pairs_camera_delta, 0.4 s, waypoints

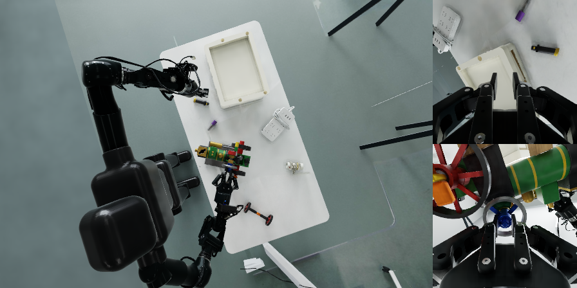R 60 123 1210, 22 -97 4, -91 -22 -34, 24. L -59 -225 1159, 43 4 90, -89 -16 43, 26. Camera 1414, 0 -4 -100

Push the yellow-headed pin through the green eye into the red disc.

R: position x=-2 y=-1 z=+2 rotation rx=-4.0 ry=+17.1 rz=-0.8 grip=-4 | L: position x=+0 y=+0 z=+0 rotation rx=+0.0 ry=-0.1 rz=-0.1 grip=+1
